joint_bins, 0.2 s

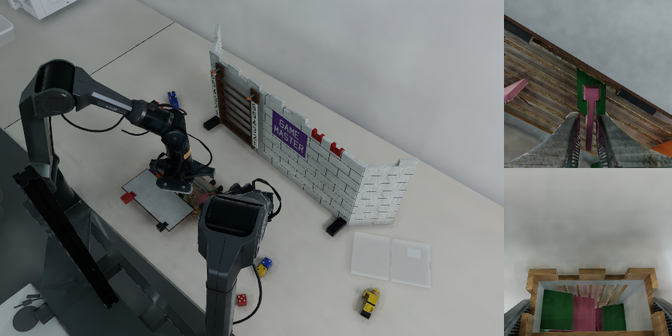R joints 31 116 -53 78 39 51, 261 2 31, -3 68 -73, -100 -5 0, 84. L joints -37 108 -59 -1 46 111, 257 108 29, 0 -1 -100, -56 83 -1, 14. Camera -108 -512 1010, 43 43 -79, 70 -71 -1

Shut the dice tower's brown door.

128 128 128 128 128 128 111 124 113 126 131 144 104 81
